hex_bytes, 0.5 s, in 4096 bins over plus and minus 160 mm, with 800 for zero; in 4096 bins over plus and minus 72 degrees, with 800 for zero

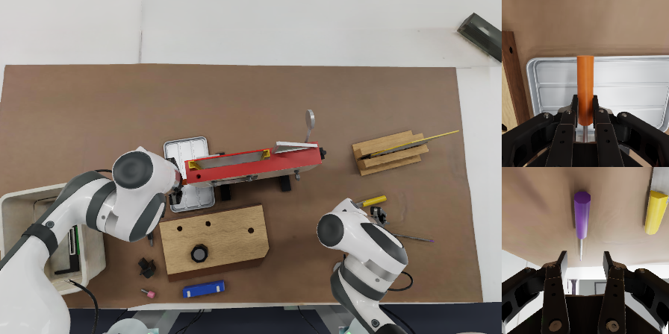R 428 815 -88, 71 69 -9, 13 0 99, 47. L -198 813 60, 0 100 1, -14 -1 99, 19. Camera 885, 2 99 13, 100 -3 0

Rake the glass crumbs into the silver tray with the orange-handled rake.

80080080080080080075C8237FE80180180E800FFF
